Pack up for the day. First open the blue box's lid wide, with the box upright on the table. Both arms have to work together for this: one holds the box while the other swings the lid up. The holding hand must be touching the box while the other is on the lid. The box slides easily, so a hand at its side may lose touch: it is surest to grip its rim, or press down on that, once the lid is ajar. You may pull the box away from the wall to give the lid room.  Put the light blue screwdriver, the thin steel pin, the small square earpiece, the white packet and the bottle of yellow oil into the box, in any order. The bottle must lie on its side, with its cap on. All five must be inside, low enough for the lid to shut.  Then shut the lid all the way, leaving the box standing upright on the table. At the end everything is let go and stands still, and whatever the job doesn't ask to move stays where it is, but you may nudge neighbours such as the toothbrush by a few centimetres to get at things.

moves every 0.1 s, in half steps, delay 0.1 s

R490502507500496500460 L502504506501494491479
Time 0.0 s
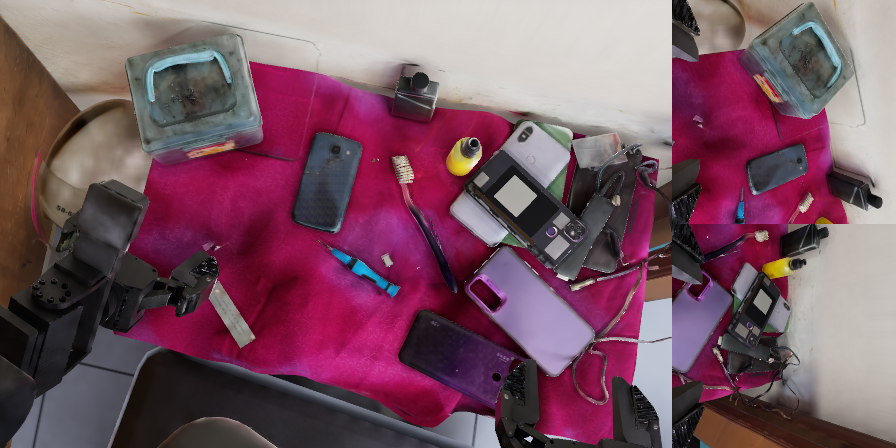C581 R564724251515558580598499482082e535654123 L457726285526583549589499454083e405672188

R480502515500490500460 L503506510502488485479
R474502519500488500460e559506502 L498512507498486482482
R481502512500492500469e567502500 L499510504500490485491e485484486
R481504512497490499485 L495510506500488487500e477482488
R476504516498488501494 L497512505500488487500
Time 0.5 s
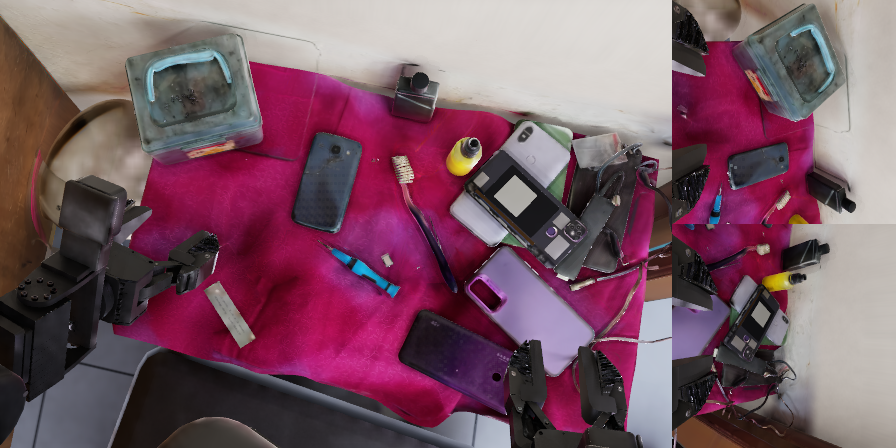C581 R560724254510558581599499488040e544655123 L458727288532579553592488462062e405670184

R475500520500488500500 L498512507502488485500
R478500517500490500500e541508510 L499510504500490485500
R478502517500490500500e543508511 L497510503498488488500e481486493
R476504518499488498500 L501508508500488485500e474484498
R474504519500488500500 L499512504500490485500
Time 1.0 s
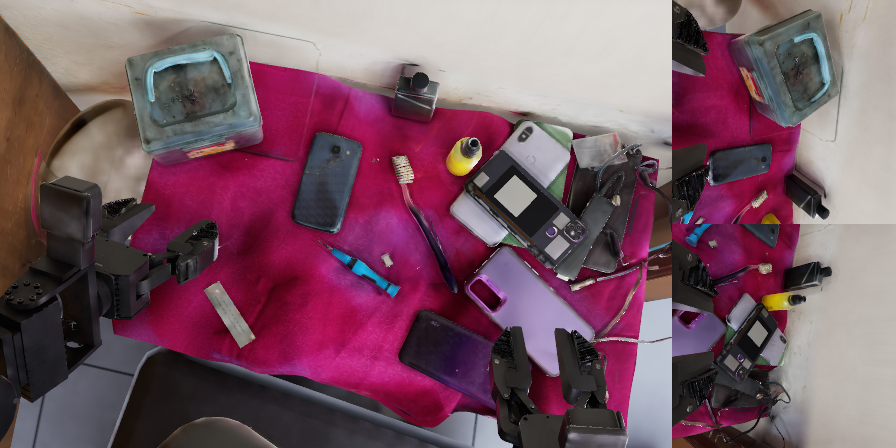C581 R555725258502559581600499498036e552657126 L459728290537573557593476471062e404667181

R474504519500488500500 L499510504500490485500
R483504512500492500500 L499508503501492489500e479486498
R481504512500492500500 L497508505501492489500e470484503
R478504515497490499500 L501512502498492488500
R474504519497488499500 L501510504500490487500
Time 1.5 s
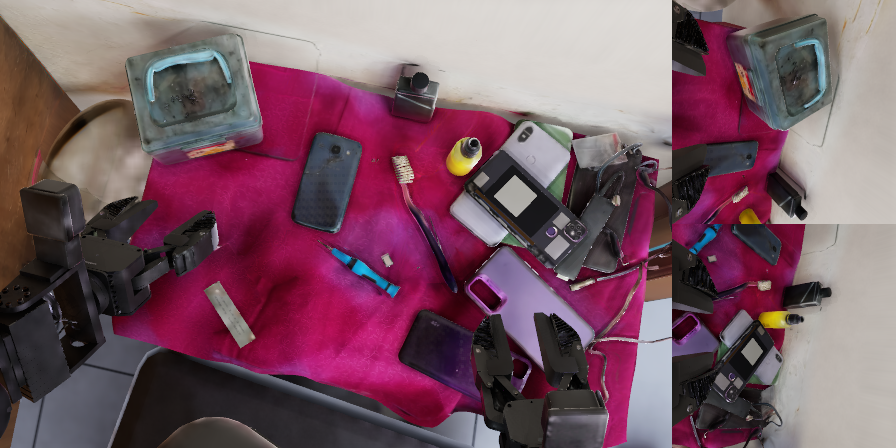C581 R549726261496559581600499506036e555660129 L459730292540568561591466478062e400664180

R473500521500488500500 L502508506502488485500e489492497
R481500514502492499500 L501508502499492490500e475488506
R483502512500492500500 L500512500499494490500
R478504515500488500500 L504508505500490487500
R474502519500488500500 L502512506500488485500e494496500
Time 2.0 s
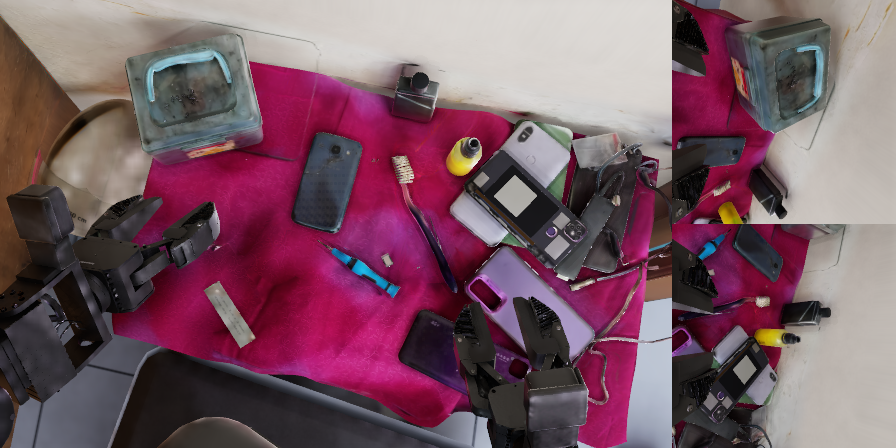C581 R544726265489559580599499515036e559663133 L459731294542563565588456485062e399663180

R476504518497488499500 L504508507502490485500e485494507
R481502512500492500500 L501510502499494492500
R483502514500492500500 L502508499499494490500
R477506514498490501500 L502506506500490485500e495500504
R477502520499488498500 L501508508502488485500e492500507
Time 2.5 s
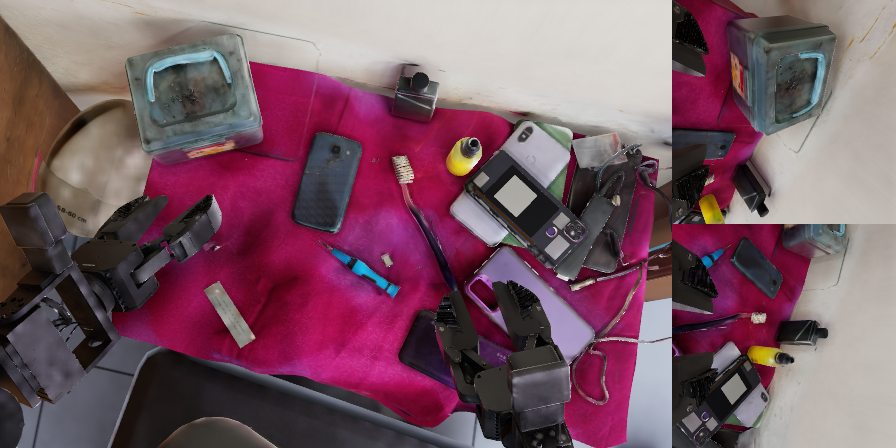C581 R538727269482560578597499523036e562667138 L460732296544557569583446492062e399663179

R474502519499488498500 L502510508500490487500
R483502514500492500500 L503508503499494490500
R483502514500490500500 L502504508501492489500
R480504515500488500500 L503506510502490487500e494504508
R474504519500488500500 L505508509502488485500e492504513
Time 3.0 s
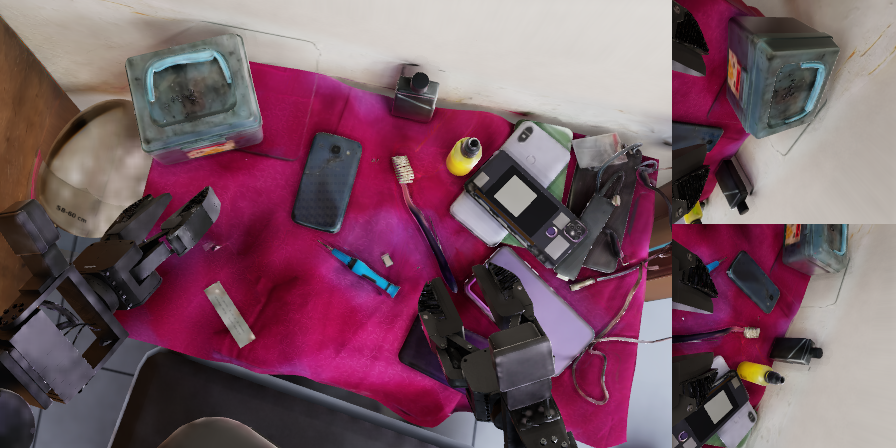C581 R533727273475560576595499532036e565670144 L460734298544552574577437498062e400664180

R476506516499490498500 L504508507502490485500
R483504512499492498500 L504506505501494489500
R481502512498490501500 L502506508501492489500
R480504515498490501500 L504504511502490485500e497506511
R476502518499490498500 L503506510501488483500e494506514
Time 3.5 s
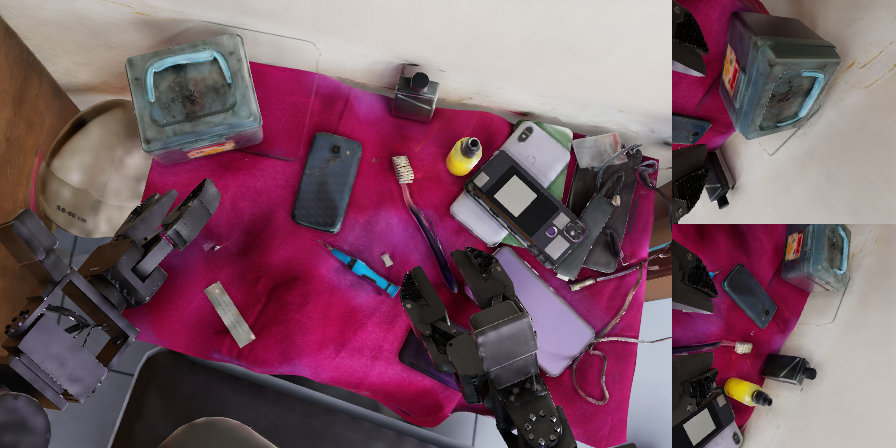C581 R528728276469561573592499540036e567673150 L461735300543545578569428504062e400665181

R476504516499488498500 L505508509500490487500
R481502514500490500500 L506506505499494492500
R485504513500492500500 L505504509501492489500
R480506515499490498500 L501506510502490485500e500508513
R476506516499488498500 L503506510501488483500e497510518
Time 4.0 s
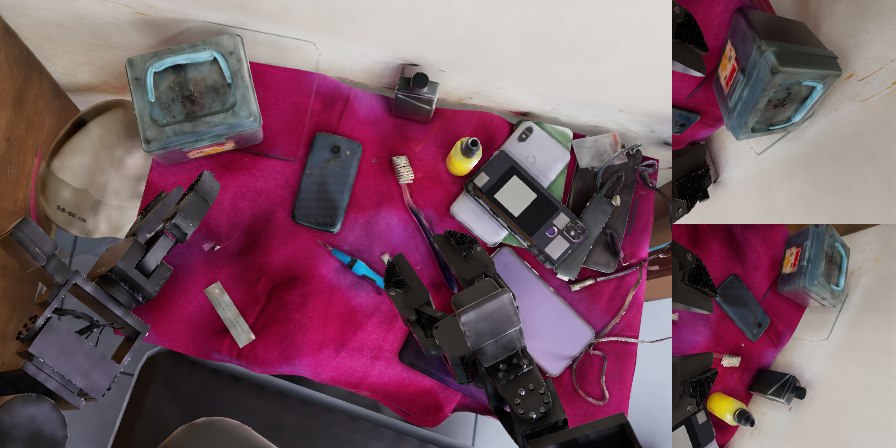C581 R523728280463561570588498548036e569675156 L461736302541540582560420509062e402667182

R476504518500488500500 L505508509502490487500
R485504513498492501500 L506506506501494489500
R485504513499492498500 L502506508501492489500
R478502515499490498500 L501504510502490487500e500510515
R474502517500488500500 L504506511502488485500e498510520
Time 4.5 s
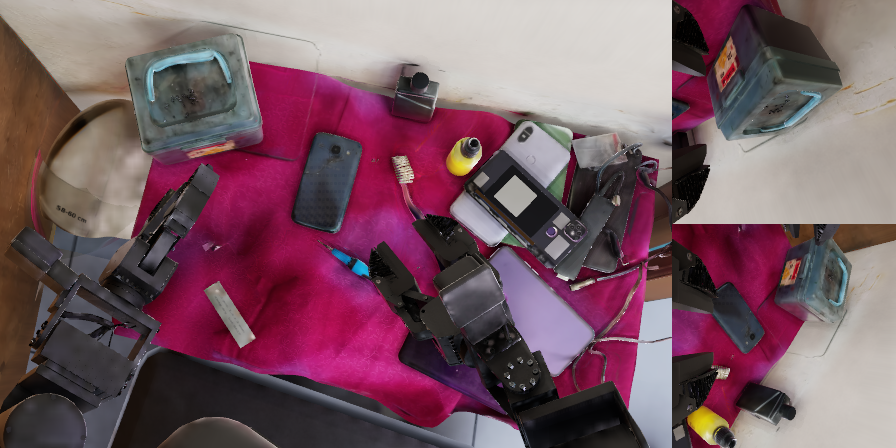C581 R518729284457561566583498555036e571677163 L462738304539534586549414512062e404670184

R475502520500488500500 L507506508502492485500
R481502514500492500500 L506504506501494489500
R481502514500492500500 L501506508501492489500
R478504515498490501500 L503504510502490487500e505510515
R476502518500490500500 L503506510500490487500e502510518
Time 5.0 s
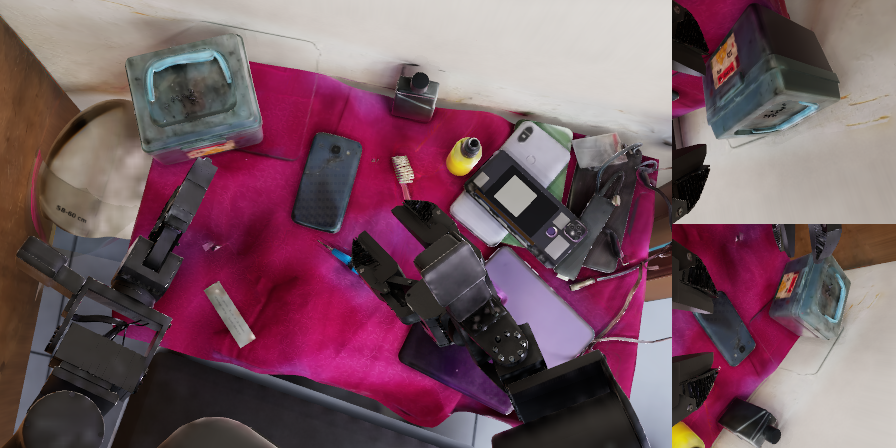C581 R512730287452562562578498563036e572678170 L462739306535529589538408515062e406672187

R480502517500490500500 L507506508500492487500
R481502512500492500500 L505504509501492489500
R483500514499492498500 L502506508501492489500e505510515
R481502512500492500500 L502504508503492489500e498508520
R485502513500494500500 L504504507501494489500
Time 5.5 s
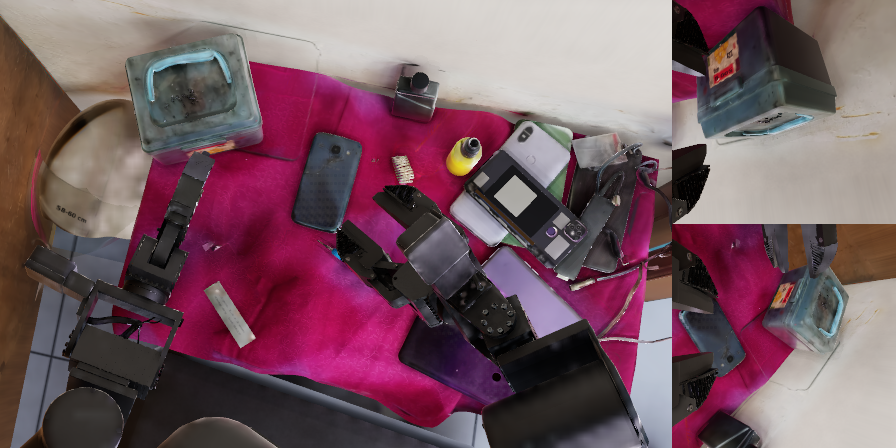C581 R508730291447562558573498568036e572679177 L462740308531524592526405516062e407674189

R486502509500494500500 L504504507501494489500
R488500508 L502504508501494491500
R490500509500496500500 L502504508500494494500e497506518
R490500507498494501500 L501502508500494494500e491506519
R492500507 L506500505
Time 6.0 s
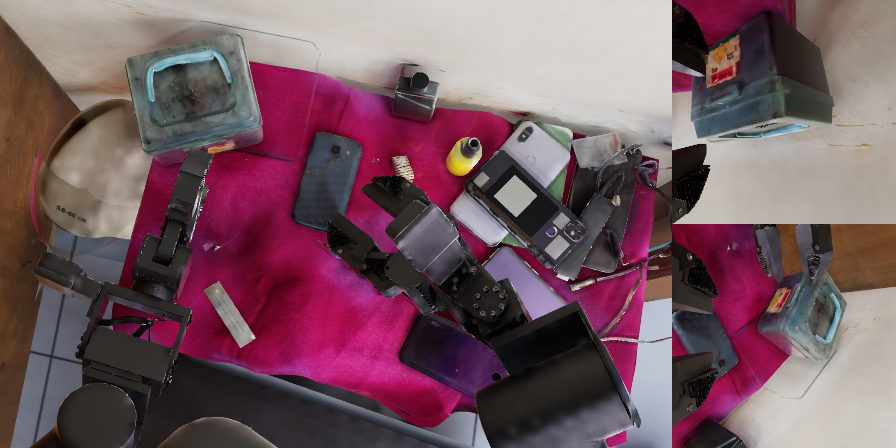C581 R505730293445562555570499572036e572680181 L463741309527522594518403517062e408676192

R491500505 L503502503501498496500
R490502503500496500500 L499502504502496493500
R492502507 L502504506499494492500
R494502508 L502504506500494494500e495506518
R491500505500496500500 L500502506502494493500e492506521
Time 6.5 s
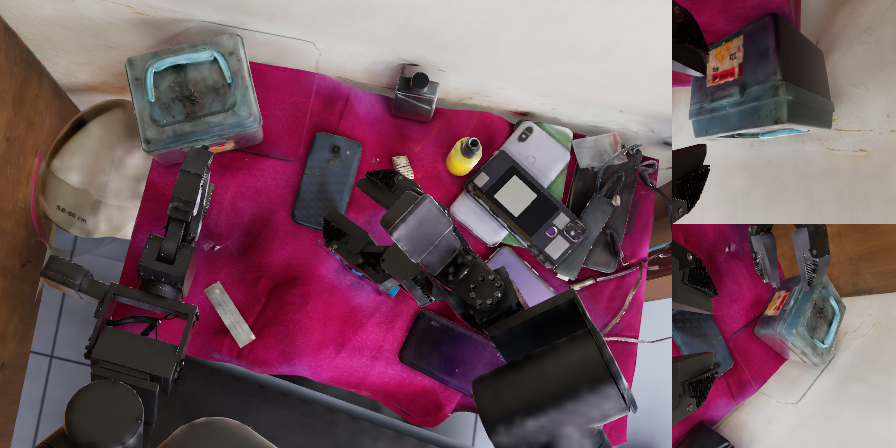C581 R503731294443563554568499573036e572680184 L463741310525520595512402517062e409677194

R491500505 L504502505500498494500
R492500507500496500500 L504502505500496494500
R490500507 L502502506502496493500
R490500507500496500500 L502504506502494493500
R491500505 L500502506500496494500e497504516
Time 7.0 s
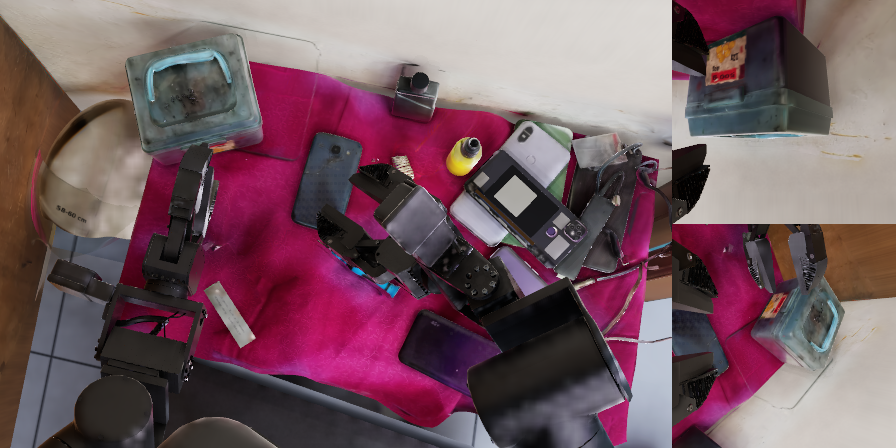C581 R501731295442563552566499575036e571680186 L464742311522517596506402516062e410678196

R497500503 L499500504e490502516
L501498504
L503498503
hold
hold
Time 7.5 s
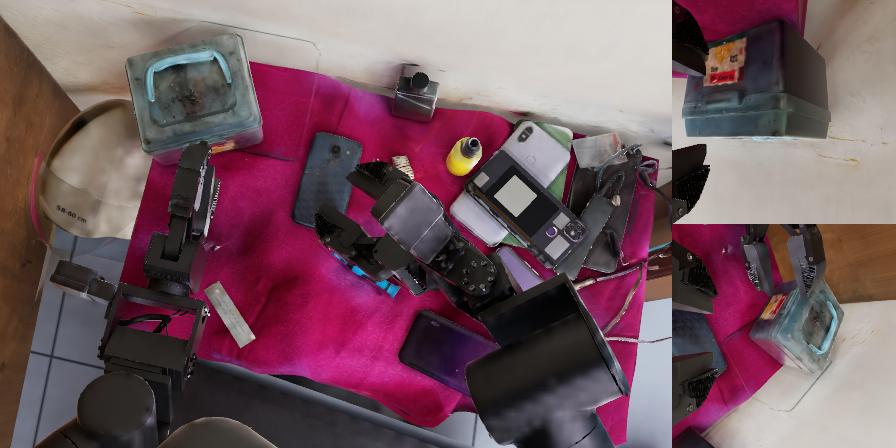C581 R501731296441563551565499576036e571680188 L463742312522517596503401517062e409678198

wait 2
R490500507500494500500 L495498512
R481502512500490500500 L492498521501498502500
R485502513500492500500 L492498521
R485504511499492498500 L495498516
R480502515499490498500 L496498514e487500519
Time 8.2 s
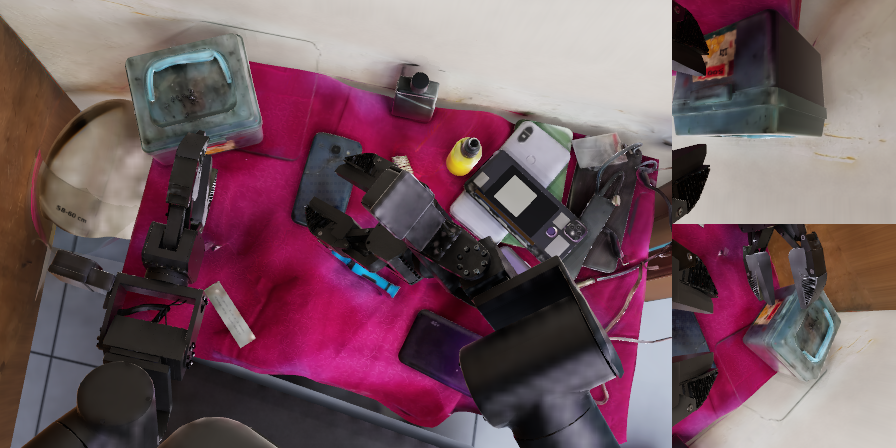C581 R498731298439563548561499579036e571680192 L463742315521517596504401516062e409679200

R483500514500494500500 L495498512e485500519
R485502513500494500500 L501496510
R481504512500490500500 L501498510
R476502518500488500500 L497500511
R479504519499490498500 L498492507
